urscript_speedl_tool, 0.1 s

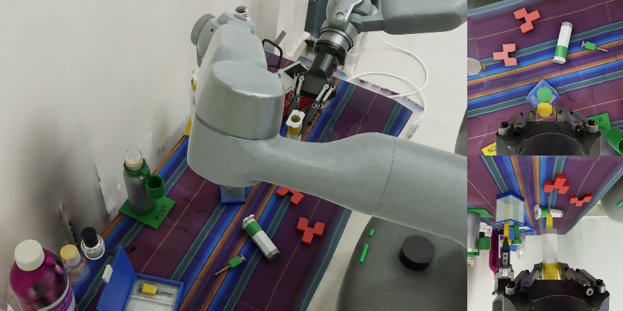R 119 898 785, -42 29 -86, 90 -1 -44, 25. L -10 949 749, 0 100 0, -66 0 -75, 26. Camera 1068, 0 78 62, 100 0 0

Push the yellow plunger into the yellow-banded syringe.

speedl(in_tool([0.000, 0.000, 0.000, 0.00, 0.00, 0.00]), a=5) # right
rq_move(255) # right
speedl(in_tool([-0.003, -0.003, -0.002, 0.00, 0.00, 0.00]), a=5) # left
rq_move(255) # left
